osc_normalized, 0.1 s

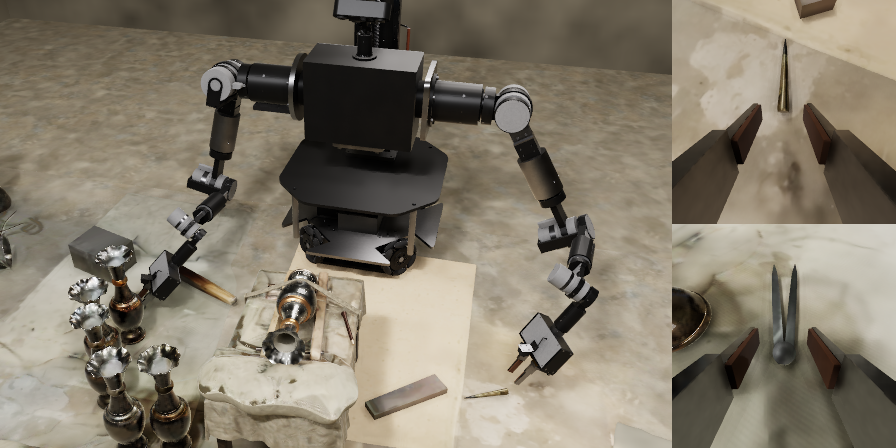R 440 -611 28, 36 -61 -71, -86 -51 0, 42. L 512 540 70, 22 -48 -85, -91 -41 0, 36. Camera 1856 374 1426, -80 -20 -56, -24 97 0

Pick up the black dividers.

[0.011, -0.020, -0.023, 0.000, 0.000, 0.000, 0.07, 0.000, -0.003, -0.004, 0.000, 0.000, 0.000, 0.04]
